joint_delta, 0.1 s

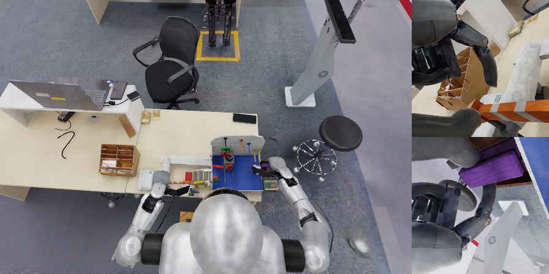R joints -28 -27 38 -66 45 12 10, 479 -293 48, 6 0 -100, 100 5 6, 18, tips 43 130 98, 41 153 116, 15 109 55, -1 115 59, -24 114 57. L joints 3 22 -16 -124 -69 -52 24, 332 281 144, 11 27 -96, -99 4 -10, 30, tips 42 -120 93, 44 -146 128, 17 -105 64, 1 -110 63, -23 -110 63. Camera -19 39 1316, 47 3 -88, 4 -100 -1

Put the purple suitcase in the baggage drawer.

R500504503512503492494482t500500501i500500500r500500500 L500500500500500500500498t500500500i500500500
